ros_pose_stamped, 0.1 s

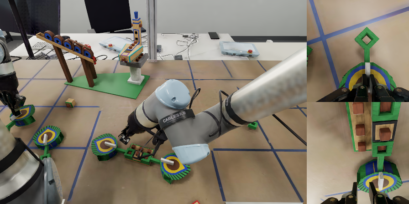R 320 86 83, 23 53 -81, -93 38 -2, 21. L 427 547 83, -24 8 -97, 32 95 -1, 7. Camera -67 -31 587, 74 2 -67, 2 -100 -1
right_pose: {position: {x: 0.3201, y: 0.0862, z: 0.0830}, orientation: {x: -0.534, y: 0.788, z: 0.162, w: 0.259}}
right_gripper: {position: 0.0206}
left_pose: {position: {x: 0.4270, y: 0.5465, z: 0.0830}, orientation: {x: -0.161, y: -0.978, z: -0.018, w: 0.127}}
left_gripper: {position: 0.0067}

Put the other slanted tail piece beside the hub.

right_pose: {position: {x: 0.3369, y: 0.0758, z: 0.0798}, orientation: {x: -0.520, y: 0.802, z: 0.155, w: 0.250}}
right_gripper: {position: 0.0209}
left_pose: {position: {x: 0.4272, y: 0.5466, z: 0.0831}, orientation: {x: -0.161, y: -0.979, z: -0.019, w: 0.127}}
left_gripper: {position: 0.0002}
